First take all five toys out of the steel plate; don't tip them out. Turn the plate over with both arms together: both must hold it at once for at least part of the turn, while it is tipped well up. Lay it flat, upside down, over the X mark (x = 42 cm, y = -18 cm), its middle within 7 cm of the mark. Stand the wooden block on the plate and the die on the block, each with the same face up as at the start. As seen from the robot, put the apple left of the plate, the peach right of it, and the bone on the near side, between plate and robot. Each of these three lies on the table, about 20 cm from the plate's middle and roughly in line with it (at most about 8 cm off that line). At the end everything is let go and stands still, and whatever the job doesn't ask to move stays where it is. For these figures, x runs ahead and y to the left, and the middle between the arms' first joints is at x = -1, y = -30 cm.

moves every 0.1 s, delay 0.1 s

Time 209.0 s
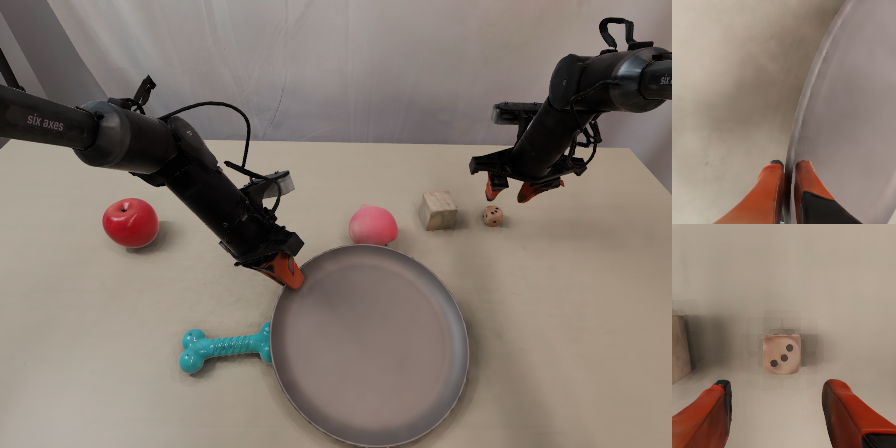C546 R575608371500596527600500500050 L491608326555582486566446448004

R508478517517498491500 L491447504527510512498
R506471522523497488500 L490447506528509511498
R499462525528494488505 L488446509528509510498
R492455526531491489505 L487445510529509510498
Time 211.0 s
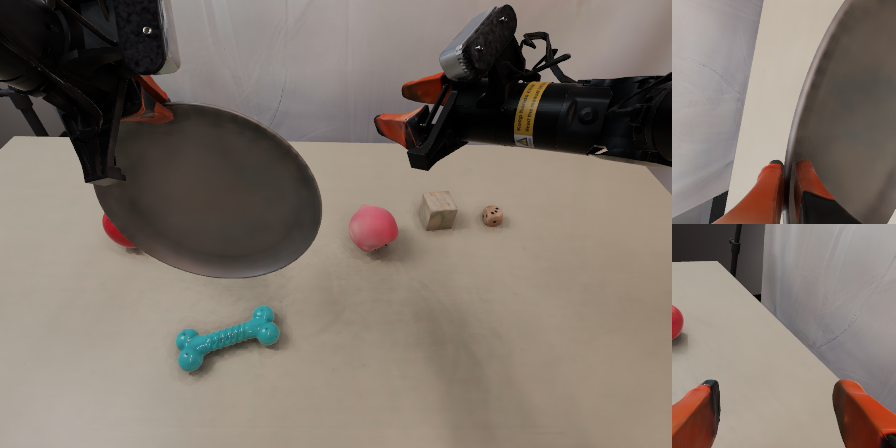C546 R517556349425529560556480580062 L462550333523572566517564425004

R477510448493480501500 L502481506508500497498
R483510457493484501500 L502481505508500496498
R490508473495490501500 L502481505508500496498
R494506485496495501500 L503481505508500496498
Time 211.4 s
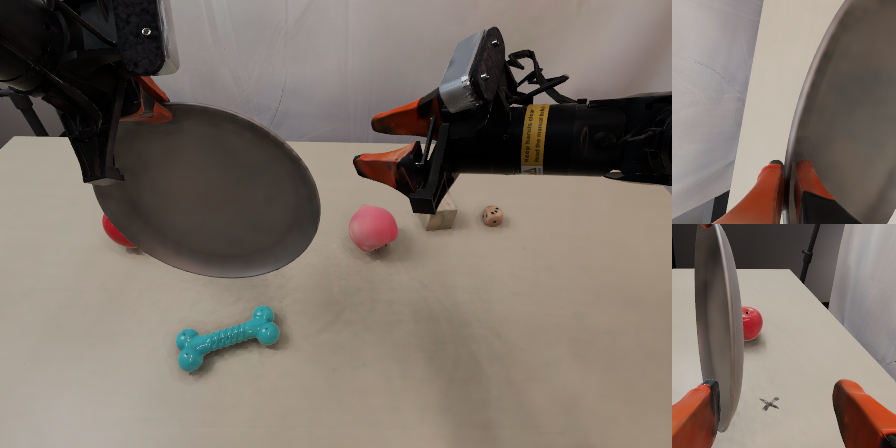C546 R510558333414531541538485591062 L461550333523572566516564425004

R496505492497498501500 L503481506508500496498
R497505494497499501500 L503482506508500496498
R497505494 L503482506508500496498
R498504495 L503482505508500496498
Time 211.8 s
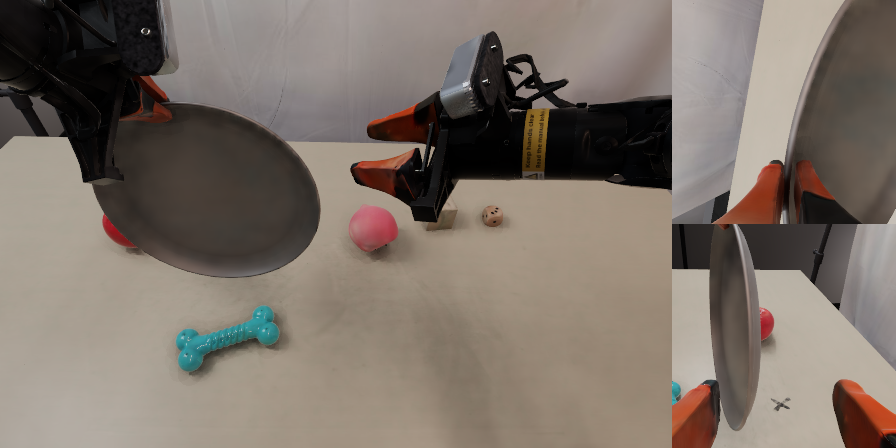C546 R509558331413531539536486592062 L461550333523572566516564425004

R498504495 L502482505507500496498
R498504496 L502481505507500496498
R498505496 L502481505508500497498
R498505496 L503481505508500496498
